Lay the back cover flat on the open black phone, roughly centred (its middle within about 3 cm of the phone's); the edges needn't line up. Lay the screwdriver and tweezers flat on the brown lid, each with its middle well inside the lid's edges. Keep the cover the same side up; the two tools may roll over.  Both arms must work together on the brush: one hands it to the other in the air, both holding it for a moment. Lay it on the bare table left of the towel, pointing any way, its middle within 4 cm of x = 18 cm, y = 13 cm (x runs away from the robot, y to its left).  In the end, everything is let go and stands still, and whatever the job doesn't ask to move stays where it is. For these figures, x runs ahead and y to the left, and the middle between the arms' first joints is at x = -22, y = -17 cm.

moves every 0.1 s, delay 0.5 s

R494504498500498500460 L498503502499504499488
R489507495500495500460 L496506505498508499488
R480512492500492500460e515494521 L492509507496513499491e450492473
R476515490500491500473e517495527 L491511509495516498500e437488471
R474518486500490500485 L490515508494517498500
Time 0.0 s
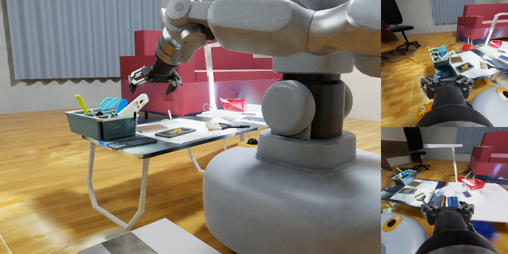C511 R596522582431557545555501584102e687481467 L472522476463559572590504543102e578490377

R474518488500490500493 L489514509495517498500
R473517489500490500500 L489514510495517499500
R473516489500490501500 L489514510495517499500e436481492
R473516489499489501500e504507532 L489514510494517499500e436477496
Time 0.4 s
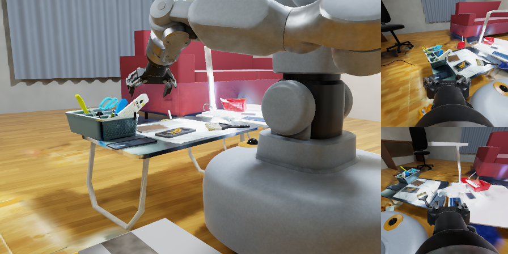C511 R590525580428557540548500588058e690481472 L471525478475562574596504529091e565488372

R474517489500490500500e503507534 L488515508493517500500
R474517490501490500500 L489514510493516500500
R473517488500490500500 L488515510493516500500
R473516490500490500500 L488514511493516501500
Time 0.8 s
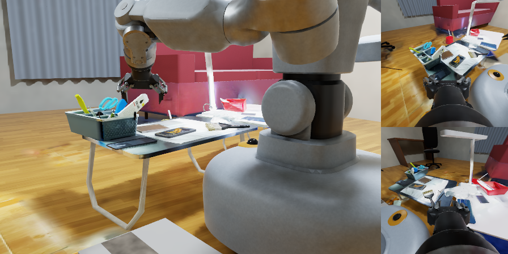C511 R580531575423557530536500593047e693483482 L468530483495568573600504504091e539483366

R473515489500489501500 L487515510492516501500
R474516490500489501500 L488515511491516502500e447474525
R474517490500490500500 L486516511491515503500
R474517490500491500500 L487516511491515503500
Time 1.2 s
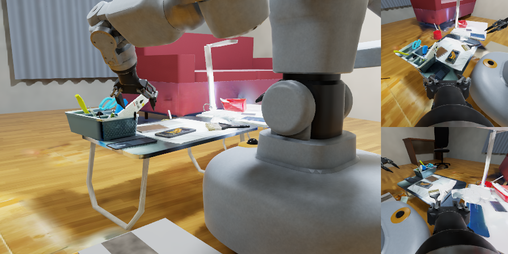C511 R569538571419556518522500598047e694486494 L464535487512575566598503479091e514474368

R474517490500490500500 L487515513492515504500
R476520491500491500500 L487514516493515504500
R479521494500492501500 L488514516493514504500
R487514496500495500500 L491508512496508503500e484500523
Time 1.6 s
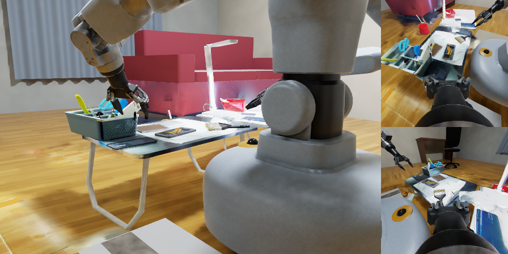C511 R559545566417556506507500600047e691491505 L460541492524582552590502456091e493466378

R495511500 L493509509496507503500e486494518
R498510500 L492515503494509505500
R500512499 L496514507495509504500
R500507500 L497508505497505502500
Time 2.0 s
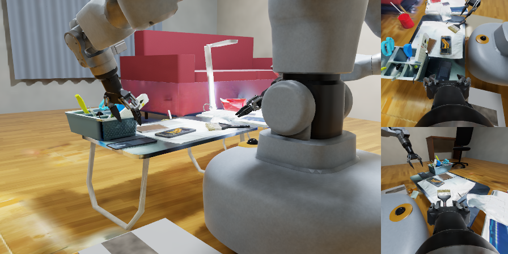C511 R549552562417556495494500600047e685496514 L455549496528589535577500437091e483471392

R500503500 L498506503499502502500e493492505
L498508500499502502500e493488502
L499508497497503502500
L500506500
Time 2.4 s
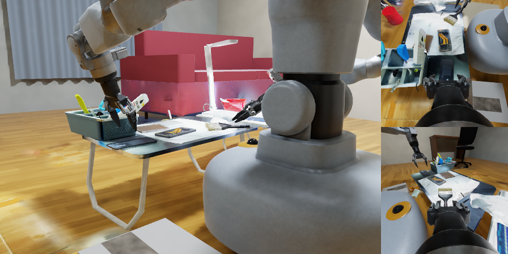C511 R547557562417556493491500600047e682498516 L453554499527593525569500428091e478472401

L500506501499501501500
L499506500e495493503
L500506501499502501500e494492503
L498505499498502502500
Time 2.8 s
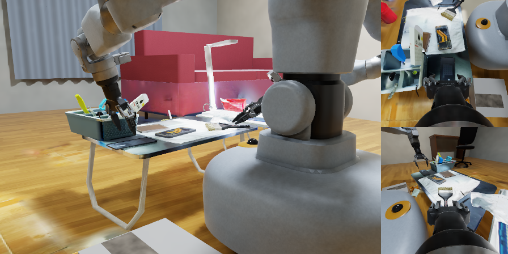C511 R547558562418556493491500600047e682498516 L452557499525594521566500425091e476471404

L499502500
hold
hold
hold
